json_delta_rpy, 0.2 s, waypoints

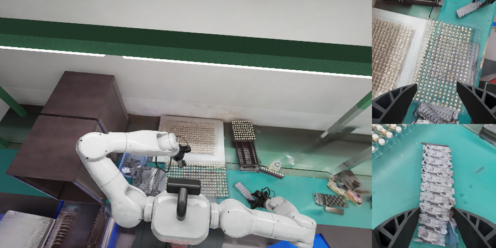R 225 -448 26, 40 39 -83, 71 -71 1, 46. L 317 18 349, 15 -32 -94, -95 -31 -4, 66. Camera -166 -7 1457, 54 2 -84, 9 -100 3

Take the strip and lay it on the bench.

{"right": {"position": {"x": 2.0, "y": 0.2, "z": -6.0}, "rotation": {"roll": -0.1, "pitch": -0.3, "yaw": 0.4}, "grip": 0.39}, "left": {"position": {"x": 0.1, "y": -0.2, "z": 0.7}, "rotation": {"roll": 0.1, "pitch": 0.1, "yaw": -0.1}, "grip": 0.74}}
